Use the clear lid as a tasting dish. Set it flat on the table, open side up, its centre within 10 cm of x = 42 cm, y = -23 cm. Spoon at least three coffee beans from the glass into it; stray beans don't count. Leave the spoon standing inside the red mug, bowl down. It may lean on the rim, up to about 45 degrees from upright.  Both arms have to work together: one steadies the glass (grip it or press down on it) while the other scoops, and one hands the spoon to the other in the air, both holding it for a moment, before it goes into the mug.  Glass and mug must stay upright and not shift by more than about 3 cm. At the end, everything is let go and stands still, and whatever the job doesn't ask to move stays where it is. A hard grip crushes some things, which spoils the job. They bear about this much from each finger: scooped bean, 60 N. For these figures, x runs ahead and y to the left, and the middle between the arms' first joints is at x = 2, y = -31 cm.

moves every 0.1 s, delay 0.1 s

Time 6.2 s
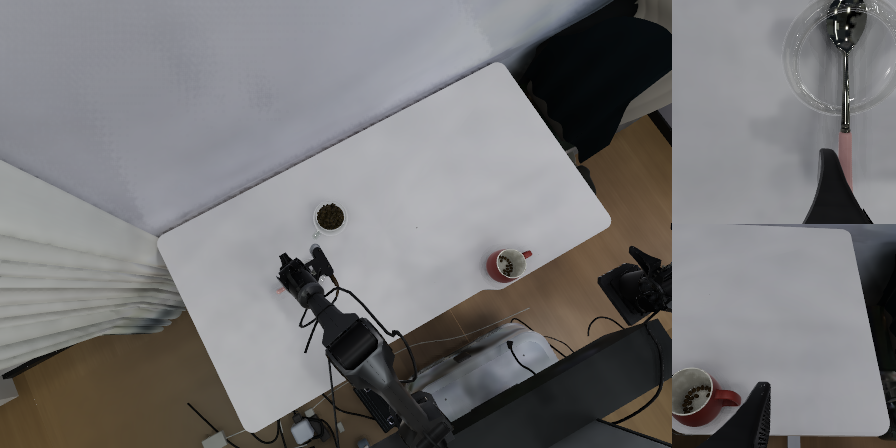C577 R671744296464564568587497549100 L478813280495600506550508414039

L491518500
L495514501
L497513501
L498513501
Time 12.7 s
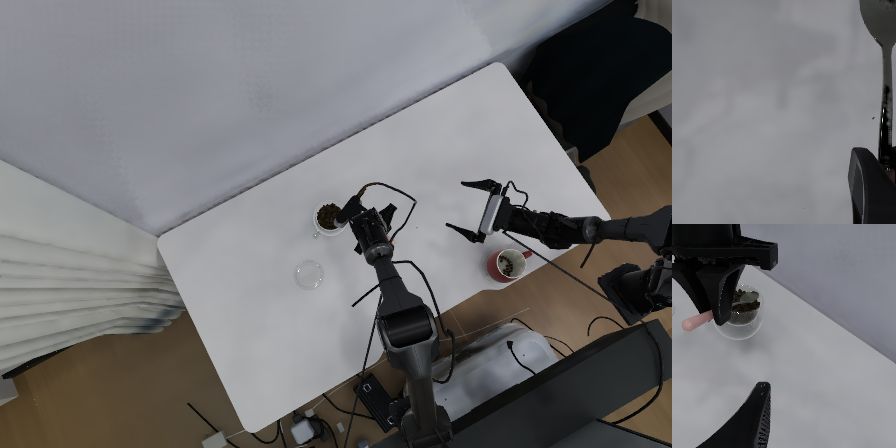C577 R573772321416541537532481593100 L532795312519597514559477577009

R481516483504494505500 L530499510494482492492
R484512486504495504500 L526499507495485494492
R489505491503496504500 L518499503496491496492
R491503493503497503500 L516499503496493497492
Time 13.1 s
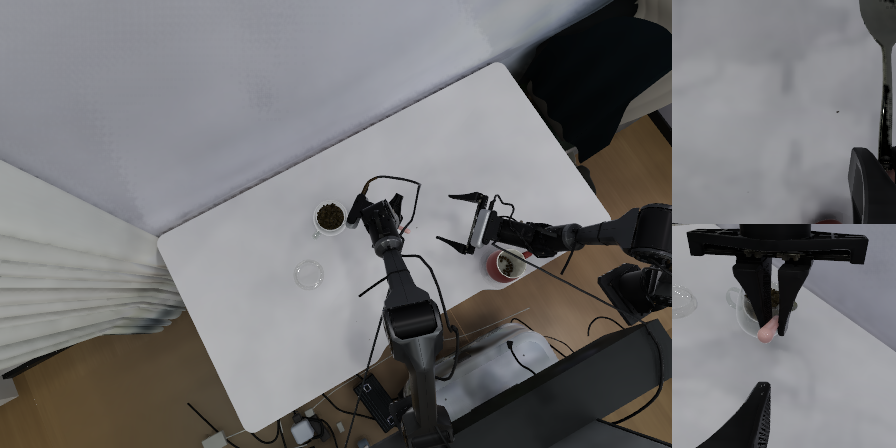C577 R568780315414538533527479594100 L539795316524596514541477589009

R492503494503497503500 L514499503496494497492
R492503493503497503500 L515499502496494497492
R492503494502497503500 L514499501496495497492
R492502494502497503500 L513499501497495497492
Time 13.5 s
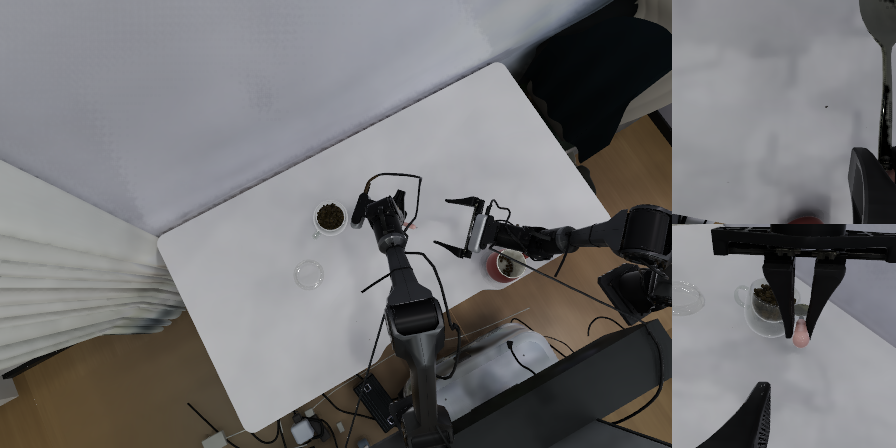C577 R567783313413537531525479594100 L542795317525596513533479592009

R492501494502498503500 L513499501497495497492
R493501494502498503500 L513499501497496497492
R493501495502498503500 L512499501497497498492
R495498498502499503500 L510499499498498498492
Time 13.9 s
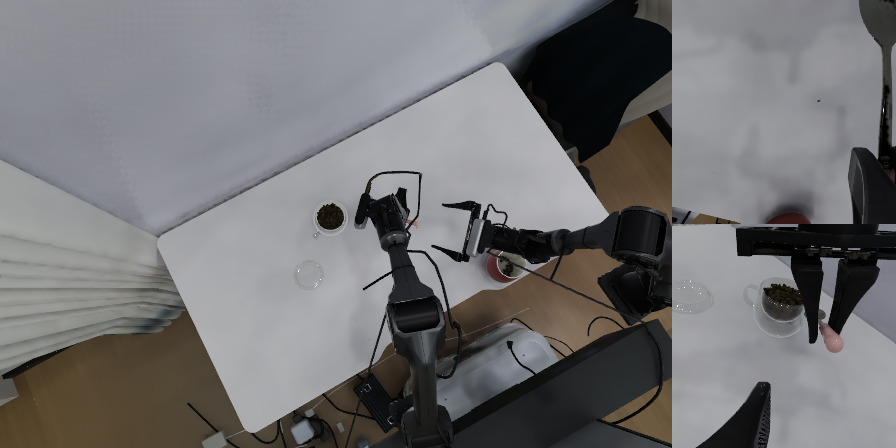C577 R566785311412536530523478595100 L544795319526596513527480594009

R495496500502499503500 L508499498
R496495500502499502500 L506499497
R496495501 L506499497
R496496500 L506499497
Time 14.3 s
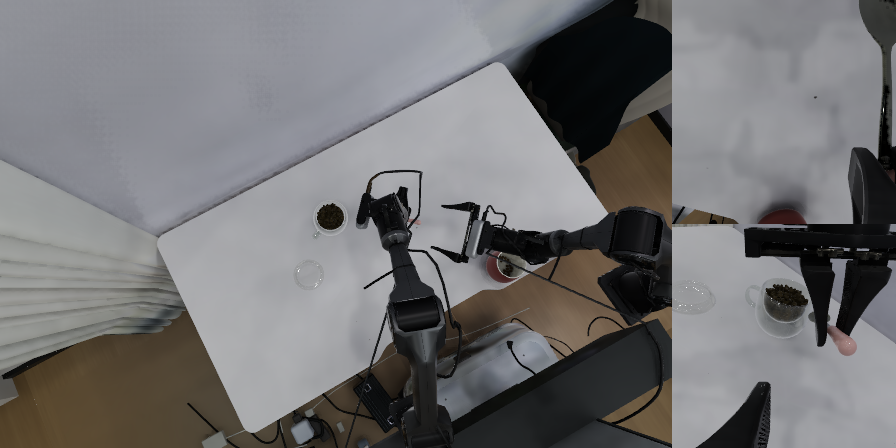C577 R566786311411536529523478595100 L545795319527595513525480595009

R496496501 L505499497
R497497500 L503499497
R498498500 L502499498
hold
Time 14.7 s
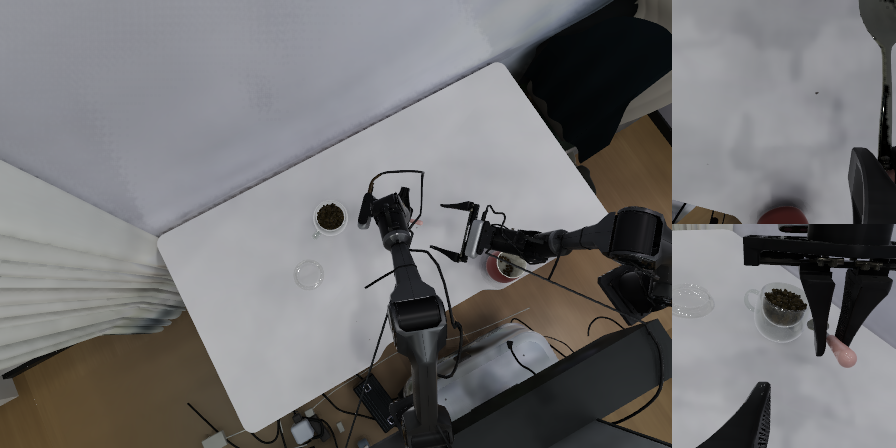C577 R565785311411534530523477595100 L546795318527595512525481595009

hold
hold
hold
hold
R489502502500500500460
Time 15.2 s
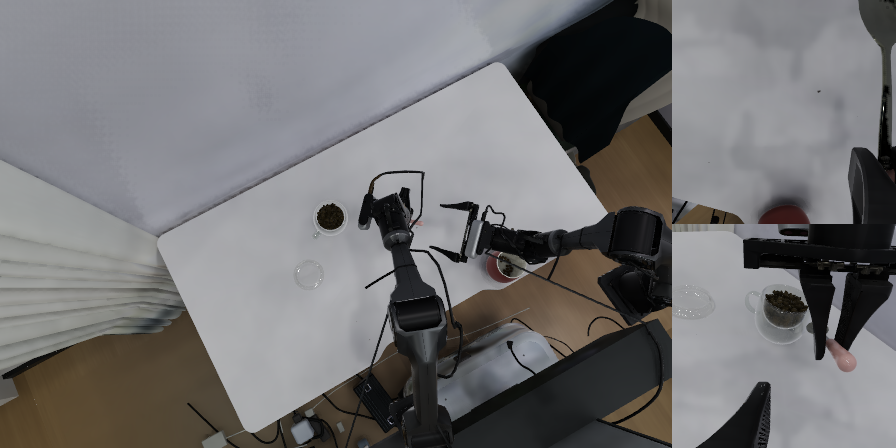C577 R565785311411534529522477595100 L546796318528595512525481595009

R479504504500500500460
R481504504500500500460
R483507503499500498470
R486509504499501498483
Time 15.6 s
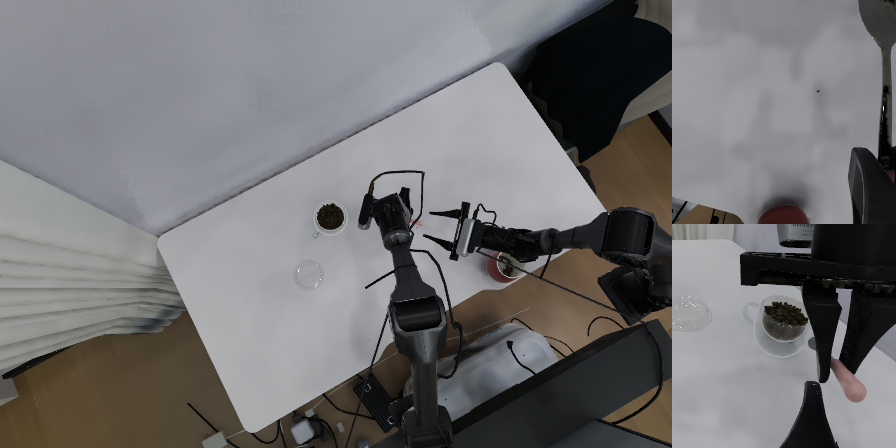C577 R559784312410532529522476595046 L546795318528595512525481595009

R488509504499501498495
R490508503
R492508503
R493507503
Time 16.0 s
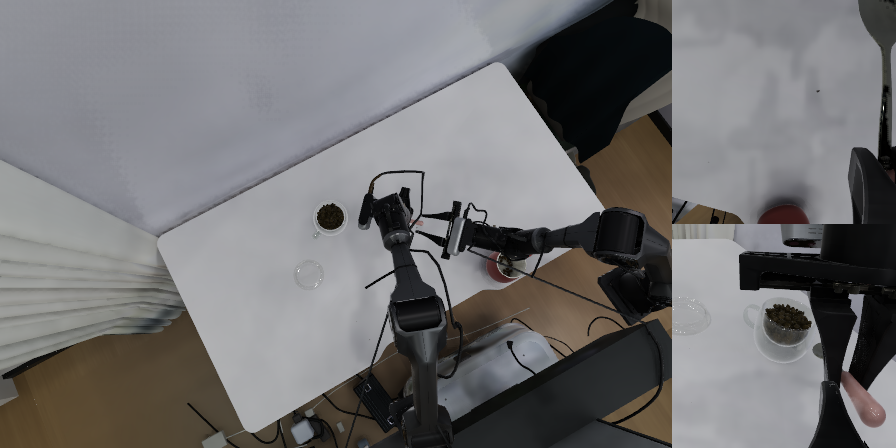C577 R554786313410532529522476595036 L546795318528595512525481595009

R494506503
R495507504
R495508504
R495509504
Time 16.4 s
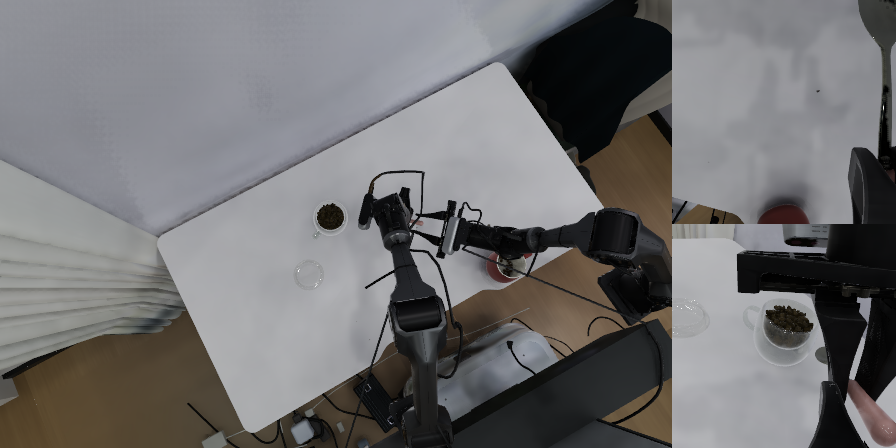C577 R551787314410532529522476595036 L546795318528595512525481595009

R498507503
R500505502
R501504502
R501503502
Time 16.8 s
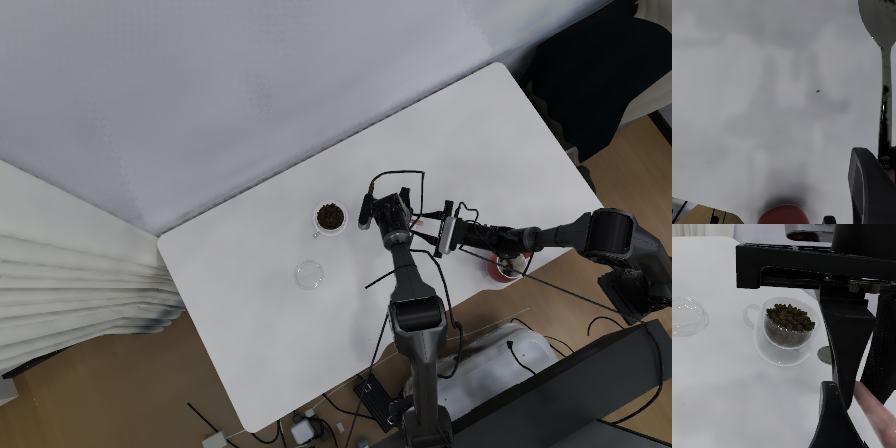C577 R550789314410532529522476595036 L546795318528595512525481595009

R501503502
R501503502
R501502501
hold
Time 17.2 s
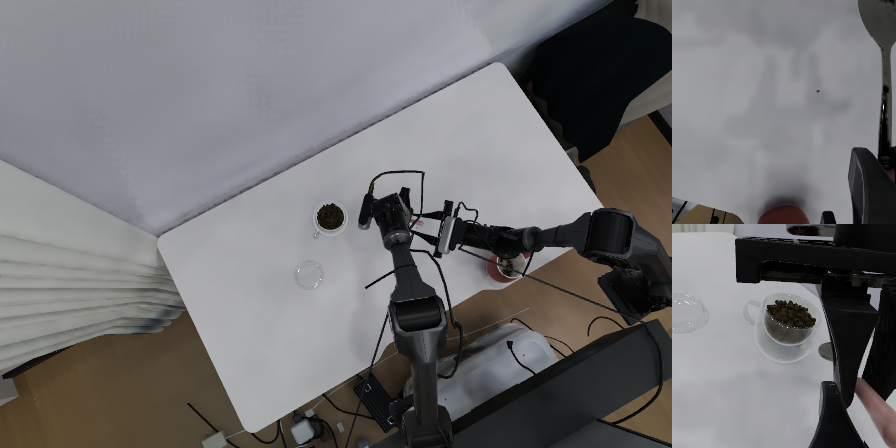C577 R550789314410533529522476595036 L546795318528595512525481595009

hold
hold
hold
R500500500500500500464
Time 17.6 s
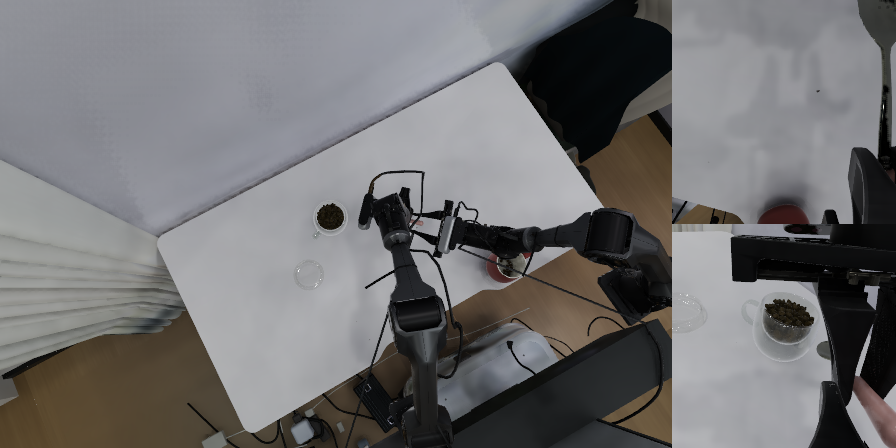C577 R550789314410533529522477595036 L546795318528595512525481595009

R500500500500500500464
R500500500500500500480
R500500499500500500490
R500500499500500500490
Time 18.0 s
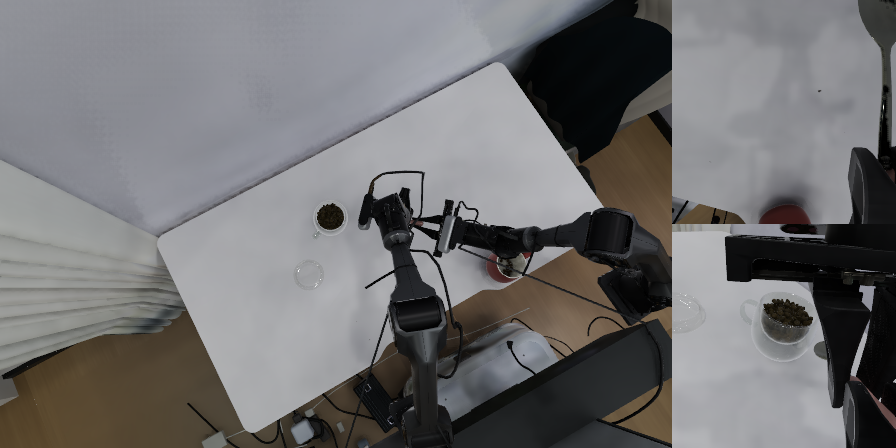C577 R550789315411533530523477595011 L546795318528595511526481595009

R500500499500499500490
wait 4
L500500501500500500527
L500500501500500500527
L500500501500500500520
hold
hold
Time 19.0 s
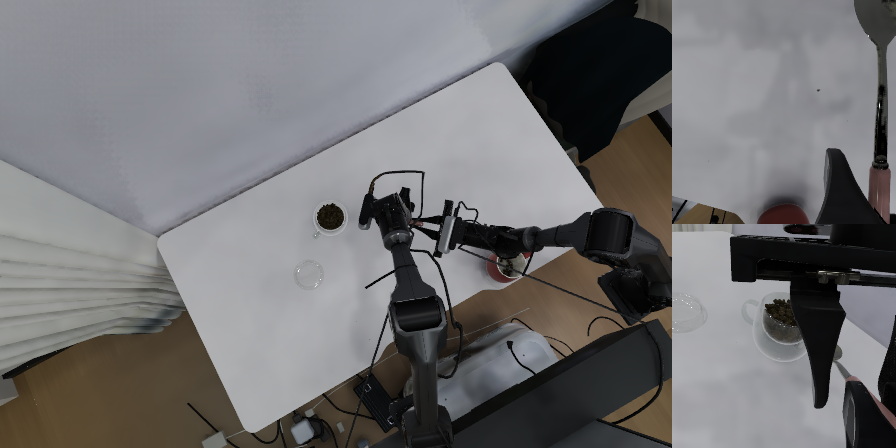C577 R550789314410533529522477595011 L547795318528595512525481595035

hold
hold
L496487497
L493472495
L492473496
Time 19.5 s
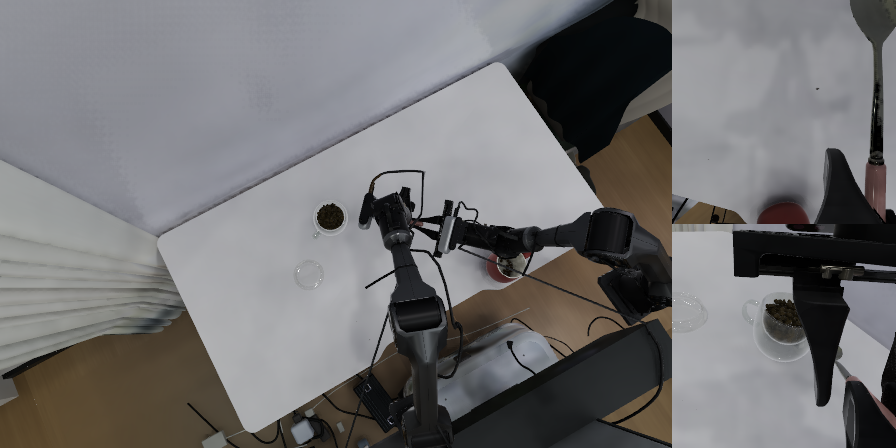C577 R550789314410533529522476595010 L547793318528595511526481595035

L478482491501501504540
L465493485501501507540
L462500482501501508540
R508498506500502499490 L459505481502504509531
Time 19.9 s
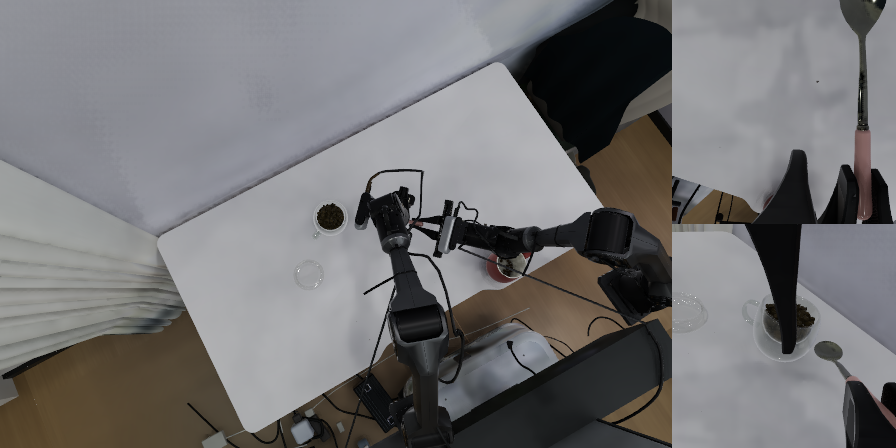C577 R550789314410533529522477595010 L542787315526596511527482595076

R515496511500503497490 L457507481503507510518
R520494514499504497490 L458507482504509511506
R522490518499505497490 L457509481504511512500
R523489519500505497490 L456511481504512512500
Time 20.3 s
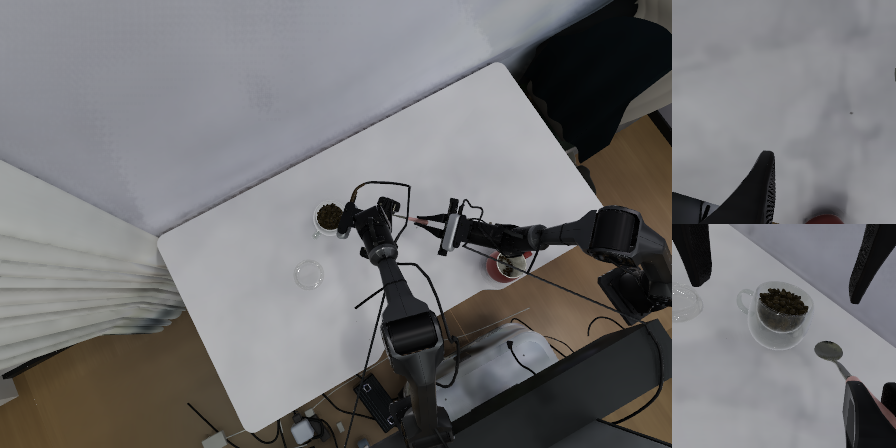C577 R555789316412537531523477594010 L530788308518598511535483592099

R522490518500505497490 L458512482504511511500
R522491518500505497490 L459513482503512511500
R524491518500505497490 L458514481503513512500
R522491517500505497490 L461513483502512511500
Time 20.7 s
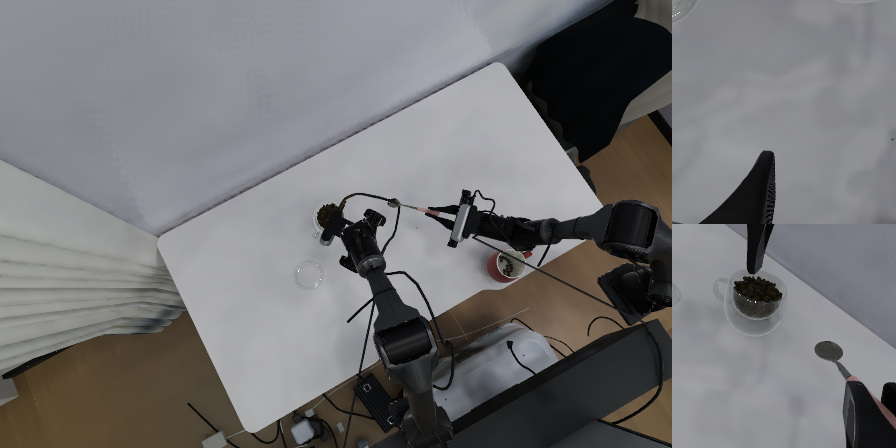C577 R561787322415540535528477593010 L519792302510599513548484586099

R523491517500505497490 L461515483502513511500
R523491518500505497490 L460516482502513511500
R522491517500505497490 L463516482501513510500
R523491517500505497490 L462518482501513510500
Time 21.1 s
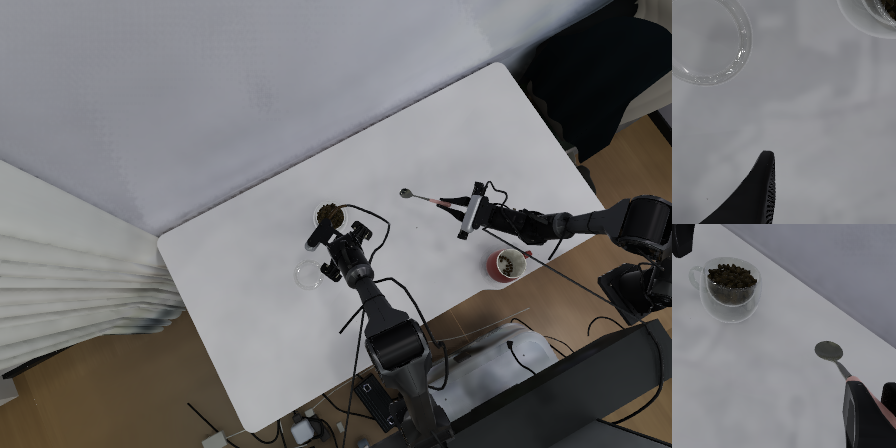C577 R569784327419543539532478592010 L508797297502599514561488578099

R523491516500505497490 L463520482500513510500
R522492516500505497490 L466521482499513509500
R515494511500503497490 L476518486499509506500
R513495510500503498490 L480516488499508505500
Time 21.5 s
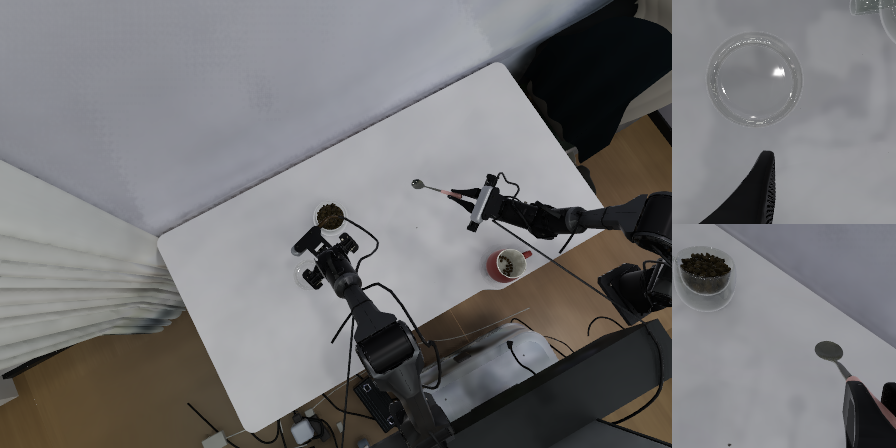C577 R575782332422546543537478590010 L498801292495599515571493570099

R512495509500503498490 L481515489499507505500
R512495508500503498490 L483515489499507505500
R511496508 L485514489499506504500
R510496507 L486513490499505503500
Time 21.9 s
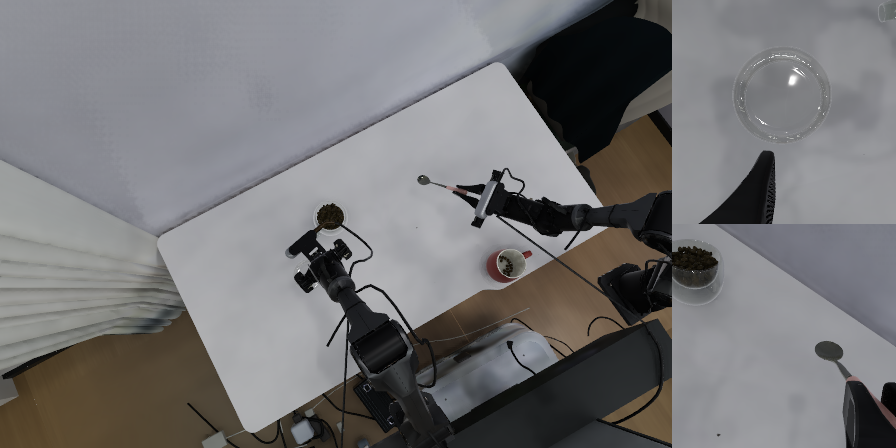C577 R578781334424548544538478590010 L493804290492599515576496564099

R509496506501502499490 L488512491499504503500
R507496505 L489511492499504503500
R507496505500502499490 L489510492499504503500
R508496506 L490510491499504503500
